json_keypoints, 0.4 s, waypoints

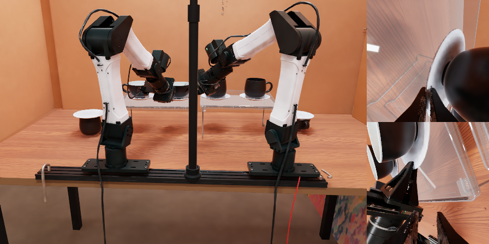R 308 36 202, 40 68 -61, -32 -52 -79, 18. L 386 116 162, 75 -26 -61, 57 -22 80, 7. Camera -806 8 443, 95 5 -31, 5 -100 0
{"right": {"points": [259.4, -46.3, 275.0, 313.8, 45.7, 217.2, 301.5, 26.0, 186.9]}, "left": {"points": [295.6, 148.2, 234.4, 393.3, 113.5, 172.4, 378.0, 119.4, 150.8]}}

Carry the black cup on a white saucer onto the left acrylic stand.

{"right": {"points": [259.3, -46.7, 274.8, 314.4, 45.1, 217.3, 302.1, 25.8, 187.1]}, "left": {"points": [310.3, 141.1, 231.6, 408.0, 108.3, 169.0, 395.0, 112.4, 150.8]}}
